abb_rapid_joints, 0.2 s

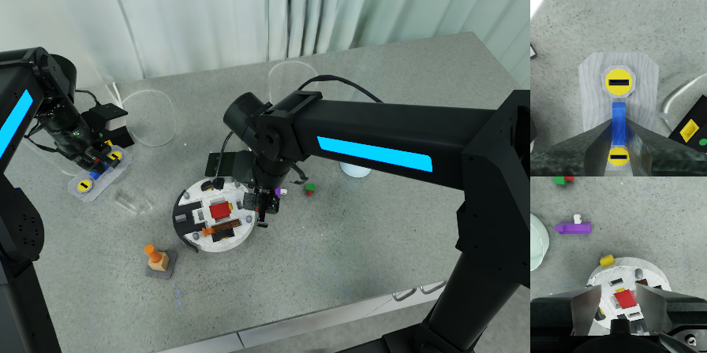R joints 30 104 73 -45 -2 -38, 323 -59 149, 15 15 -98, -93 37 -8, 39. L joints -3 135 121 -74 1 45, 465 234 143, 0 -1 -100, 74 67 -1, 12. Camera 28 15 713, 50 -15 -85, -26 -96 1
T_ROB_R: MoveAbsJ [29.6,103.9,72.7,-45.4,-2.0,-38.4], vmax, fine, tool0;
T_ROB_R: g_MoveTo 38.8;
T_ROB_L: MoveAbsJ [-2.5,135.1,120.8,-73.6,1.3,45.3], vmax, fine, tool0;
T_ROB_L: g_MoveTo 11.9;

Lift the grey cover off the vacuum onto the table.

T_ROB_R: MoveAbsJ [35.7,120.9,93.6,-59.0,0.9,-49.0], vmax, fine, tool0;
T_ROB_R: g_MoveTo 39.9;
T_ROB_L: MoveAbsJ [0.4,139.7,122.7,-69.9,0.9,43.4], vmax, fine, tool0;
T_ROB_L: g_MoveTo 0.0;
